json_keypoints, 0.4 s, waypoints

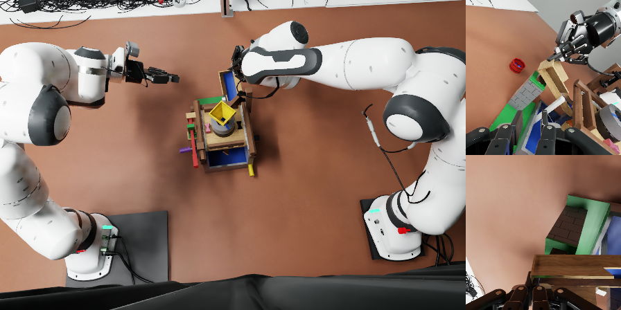R 529 1 197, 26 54 -80, -91 -13 -39, 4. L 505 205 201, 1 -92 -39, -74 -26 61, 27. Camera -165 28 1171, 35 -1 -94, -6 -100 -1
{"right": {"points": [497.5, -63.1, 292.7, 539.8, 3.0, 201.2, 517.8, -0.2, 191.9]}, "left": {"points": [504.2, 315.7, 248.0, 487.6, 198.9, 215.8, 522.5, 211.3, 187.0]}}

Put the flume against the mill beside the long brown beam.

{"right": {"points": [494.1, -60.2, 291.6, 537.1, 5.0, 199.9, 518.6, 3.0, 192.0]}, "left": {"points": [504.8, 315.1, 247.9, 488.1, 198.5, 215.2, 522.7, 210.8, 186.6]}}
